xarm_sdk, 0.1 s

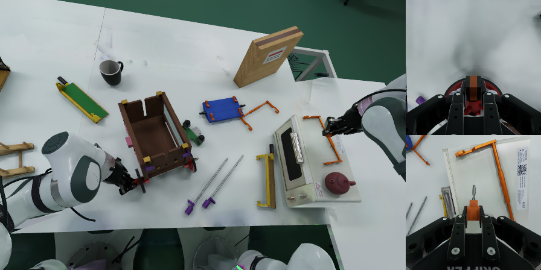R 472 -584 282, 6 -1 -100, -15 -99 0, 22. L 322 121 55, -9 -43 -90, 88 39 -27, 23. Camera 150 11 868, 43 -18 -89, -2 -98 19
right.set_servo_cartesian([471.5, -584.1, 282.0, -179.9, -3.6, -8.8])
right.set_gripper_position(215)
left.set_servo_cartesian([322.2, 120.9, 54.9, -163.2, 20.0, 119.9])
left.set_gripper_position(221)

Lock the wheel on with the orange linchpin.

right.set_servo_cartesian([471.4, -582.1, 280.8, -179.5, -3.5, -8.8])
right.set_gripper_position(0)
left.set_gripper_position(4)
